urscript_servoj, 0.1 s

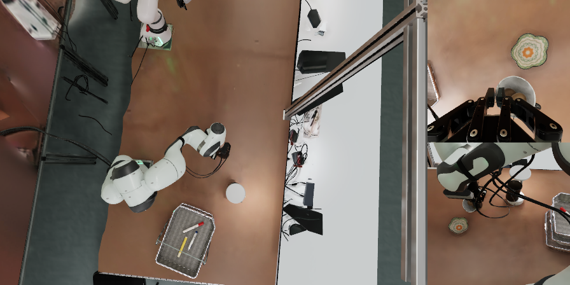R joints -14 22 44 -119 -38 120 -108, 506 200 126, -4 -26 -96, 31 91 -26, 4. Camera 498 129 1531, -1 10 -100, 99 11 0
servoj([-0.2474, 0.3847, 0.7766, -2.0778, -0.6551, 2.0908, -1.8799])
rq_move(239)

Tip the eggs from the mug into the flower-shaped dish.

servoj([-0.1187, 0.3566, 0.7441, -2.1536, -0.8233, 2.0901, -1.6390])
rq_move(253)
